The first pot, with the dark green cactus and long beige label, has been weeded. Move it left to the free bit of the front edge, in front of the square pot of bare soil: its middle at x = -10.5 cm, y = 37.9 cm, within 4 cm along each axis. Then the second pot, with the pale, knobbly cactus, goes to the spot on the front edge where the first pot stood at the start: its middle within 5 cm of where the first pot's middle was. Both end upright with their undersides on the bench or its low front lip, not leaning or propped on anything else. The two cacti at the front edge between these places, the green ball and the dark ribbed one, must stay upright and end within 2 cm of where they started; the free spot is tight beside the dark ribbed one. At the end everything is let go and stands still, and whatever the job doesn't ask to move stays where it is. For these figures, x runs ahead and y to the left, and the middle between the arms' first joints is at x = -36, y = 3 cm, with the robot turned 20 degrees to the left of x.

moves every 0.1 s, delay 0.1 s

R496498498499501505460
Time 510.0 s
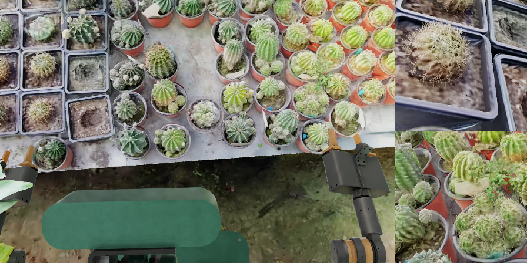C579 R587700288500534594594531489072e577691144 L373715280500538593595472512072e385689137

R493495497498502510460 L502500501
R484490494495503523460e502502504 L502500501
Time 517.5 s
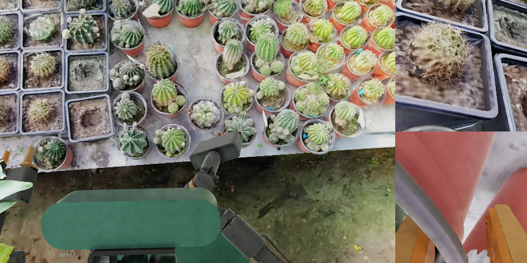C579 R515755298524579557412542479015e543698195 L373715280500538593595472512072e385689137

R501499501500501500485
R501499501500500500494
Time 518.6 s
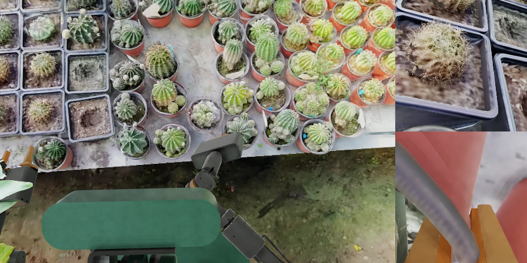C579 R516753297525579556412542479005e543698194 L373715280500538593595472512072e385689137

R499483495
R499489497
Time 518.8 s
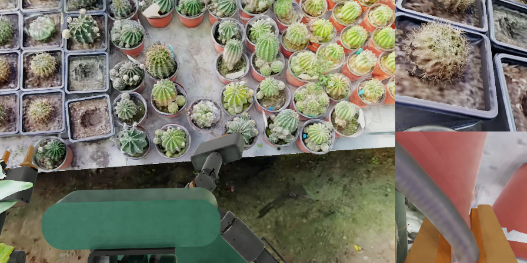C579 R516749296525579556412542480005e542697192 L373715280500538593595472512072e385689137

R499495499
hold
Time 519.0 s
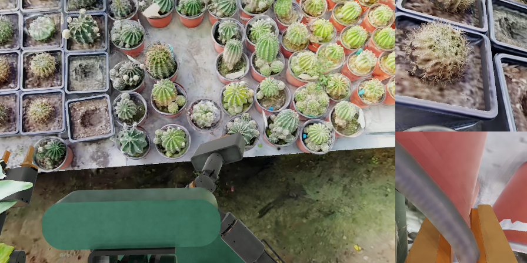C579 R516748296525579556412542480005e542697192 L373715280500538593595472512072e385689137

hold
hold
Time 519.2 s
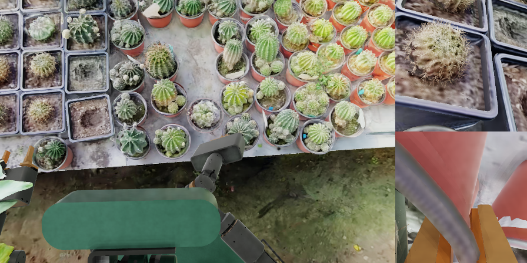C579 R516748296525579556412542480005e542697191 L373715280500538593595472512072e385689137

R500495498501498501497
R500491497500496501497
R500482493500491500497
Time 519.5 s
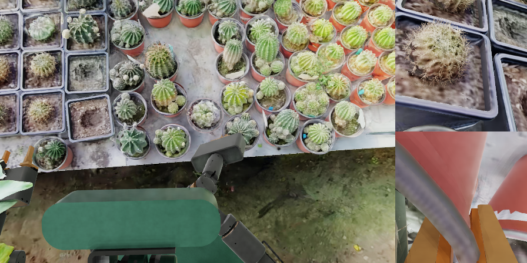C579 R516746295523579556412541477005e543698190 L373715280500538593595472512072e385689137

R499472490501486500497
R499464486500482500497
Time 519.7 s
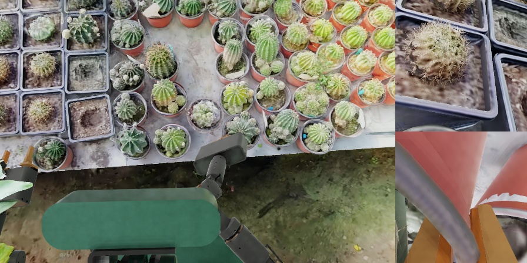C579 R515739293516579559415541467005e544698186 L373715280500538593595472512072e385689137

R499458483500480500497
R497455483501479501497
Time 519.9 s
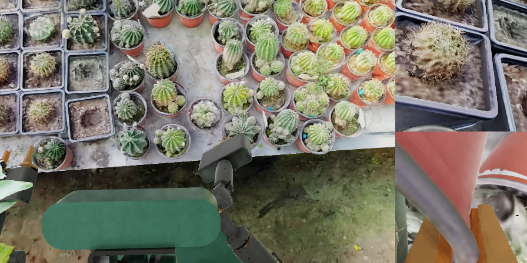C579 R515730289507579561422542454005e547699183 L373715280500538593595472512072e385689137

R496455482500477500497
R490456483501477500497
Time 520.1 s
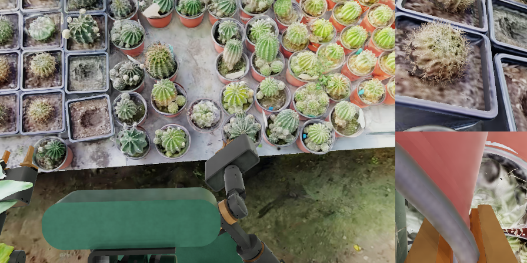C579 R514720285496580560431541440005e549699181 L373715280500538593595472512072e385689137

R483457484501477501497
R471462483500475501497
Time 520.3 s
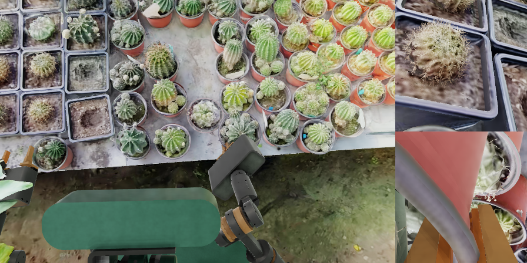C579 R511712281484580558443541429005e549699183 L373715280500538593595472512072e385689137

R462464483501475501497
R449472484501476501497
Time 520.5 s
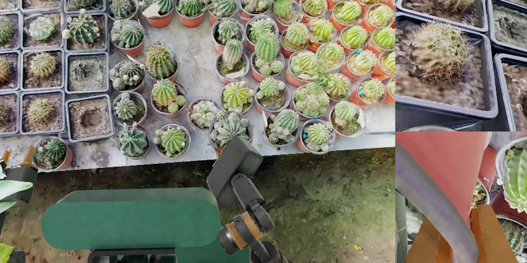C579 R502704277473580554458541419005e546699186 L373715280500538593595472512072e385689137

R438480486501477501497
R432489487501479500497
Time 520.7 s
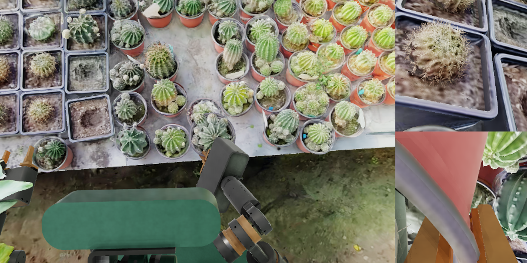C579 R489700273463579548473541413005e542697190 L373715280500538593595472512072e385689137

R430495490501481500497
R430497489500481500497
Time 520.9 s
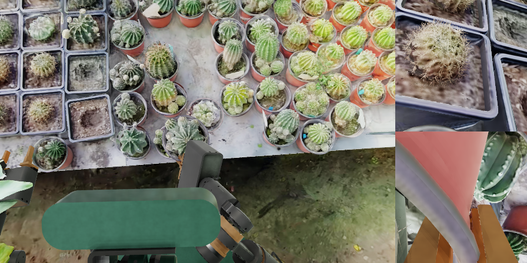C579 R473699271456579543487541410005e538695194 L373715280500538593595472512072e385689137

R430496489500482500497
R431501490500482500496
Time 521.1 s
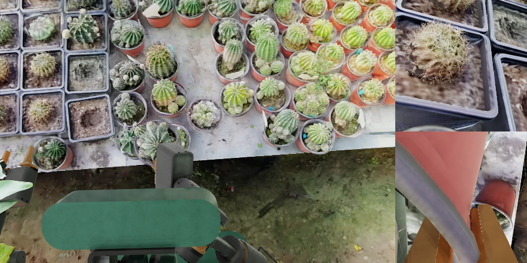C579 R458698268450579536500541409005e533692197 L373715280500538593595472512072e385689137

R432505490500482500496
R439516493500485500496e477483507
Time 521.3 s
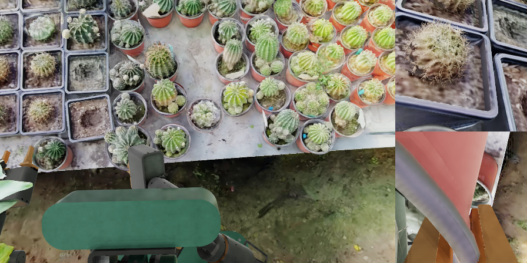C579 R443700265445579528512541410005e528689200 L373715280500538593595472512072e385689137

R444525495500487500496e480484504
R456537496500491499496
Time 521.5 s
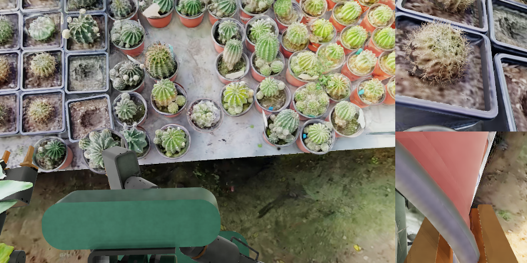C579 R431705264443579523521541411005e524686202 L373715280500538593595472512072e385689137

R465543500500494499496
R476548502500497499496
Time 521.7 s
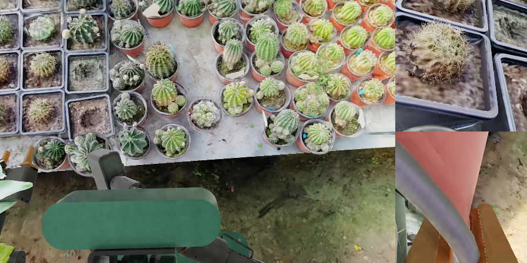C579 R423715264442579520525541413005e522684204 L373715280500538593595472512072e385689137

R485549504
R491544504e498498499
